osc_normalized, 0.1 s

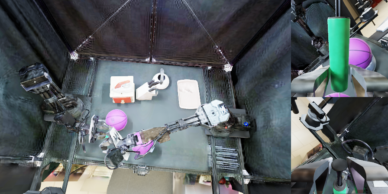R -244 181 284, -25 86 -44, 67 48 56, 25. L -153 179 176, -12 -99 -8, -76 14 -64, 24. Camera -296 0 1042, 39 1 -92, 8 -100 2

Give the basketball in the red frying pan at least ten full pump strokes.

[-0.026, 0.000, 0.029, -0.006, 0.000, -0.002, 1.00, 0.000, 0.000, 0.000, 0.000, 0.000, 0.000, 1.00]
